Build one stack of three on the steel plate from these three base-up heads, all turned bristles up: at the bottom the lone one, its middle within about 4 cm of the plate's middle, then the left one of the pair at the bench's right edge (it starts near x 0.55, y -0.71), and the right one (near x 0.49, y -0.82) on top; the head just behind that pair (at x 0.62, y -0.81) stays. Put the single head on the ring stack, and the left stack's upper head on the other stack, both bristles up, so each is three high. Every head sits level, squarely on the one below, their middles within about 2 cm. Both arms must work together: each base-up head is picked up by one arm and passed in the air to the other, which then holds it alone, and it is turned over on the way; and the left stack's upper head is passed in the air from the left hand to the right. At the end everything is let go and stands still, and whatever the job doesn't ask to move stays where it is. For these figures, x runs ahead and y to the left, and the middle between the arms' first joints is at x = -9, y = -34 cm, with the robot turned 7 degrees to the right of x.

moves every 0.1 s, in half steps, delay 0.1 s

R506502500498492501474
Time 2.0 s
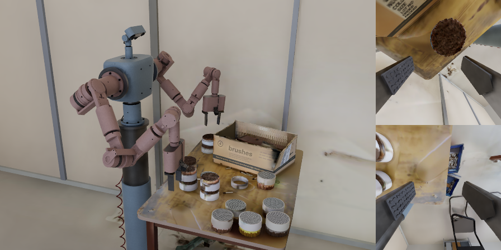C520 R486695592500600501468501405082e437660587 L538696790494600500409494459082e499664774

R513508493496484499474
R524514491492468501492
R533518490490452501500e500472470
R541518490487442500500e501466466
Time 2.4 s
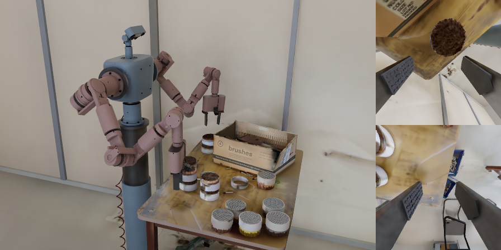C520 R491697593501600498487498401056e437658586 L538696790494600500409494459082e499664774

R544518486485434499500
R542520487485434499500
R540520488485436499500
R538520488485436499500
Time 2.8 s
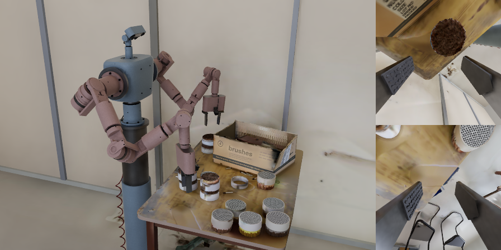C520 R500700592505599490536489408056e439653582 L538696790494600500409494459082e499664774

R538518488485434499500
R538518488485434499500
R538518488485436499500
R538518488485436499500
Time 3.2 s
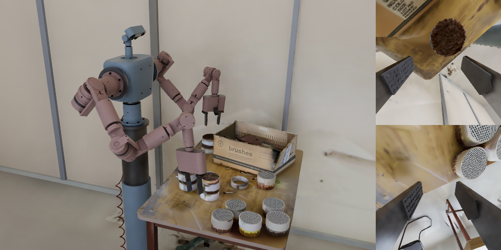C520 R510704591514598484577479440056e439650580 L538696790494600500409494459082e499664774

R538520487485434501500
R538520487487434500500
R540520488487436498500
R542522487485436499500
